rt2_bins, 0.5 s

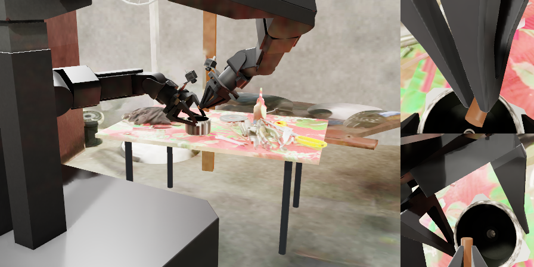R 466 -77 84, -25 64 -73, 88 -16 -44, 6. L 466 -58 42, 15 -81 -57, -98 -18 0, 75. Camera -607 -667 361, 84 47 -28, 49 -87 1

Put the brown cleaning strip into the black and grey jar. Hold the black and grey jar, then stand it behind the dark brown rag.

0 124 138 109 128 128 128 255 128 128 128 128 128 128 76
